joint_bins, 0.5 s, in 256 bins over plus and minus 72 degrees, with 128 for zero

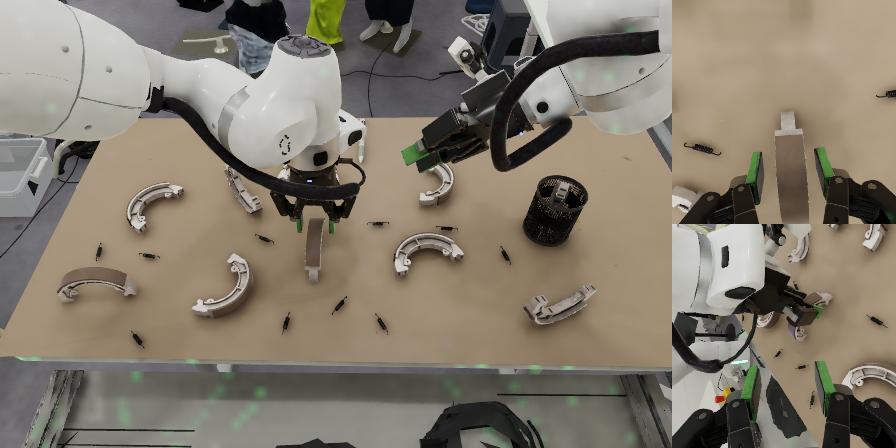R joints 52 -17 -33 -138 58 127 -43, 431 -107 209, -3 81 -58, 48 -50 -72, 46. L joints -21 12 -18 -119 7 131 -41, 448 51 44, 0 1 -100, -6 -100 -1, 46. Camera -124 -6 705, 66 2 -75, 1 -100 -2

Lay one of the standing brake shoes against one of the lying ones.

128 128 128 128 128 128 128 142 128 128 128 128 128 128 128 0
